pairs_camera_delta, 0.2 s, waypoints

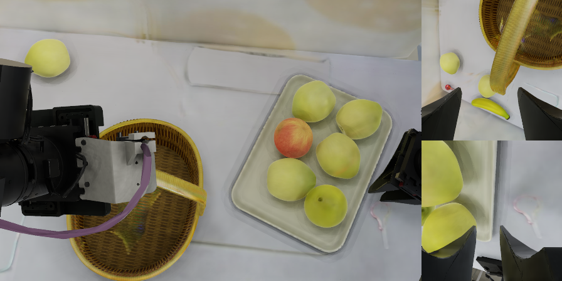R 291 84 835, -37 18 91, 82 52 23, 25. L -164 16 578, 35 -9 93, 6 100 7, 60. Camera 869, 1 -36 -93

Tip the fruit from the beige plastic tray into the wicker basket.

R: position x=-4 y=-1 z=+9 rotation rx=+1.1 ry=-0.5 rz=+0.9 grip=-1 | L: position x=+10 y=+8 z=-3 rotation rx=+0.9 ry=+2.7 rz=+6.3 grip=-1
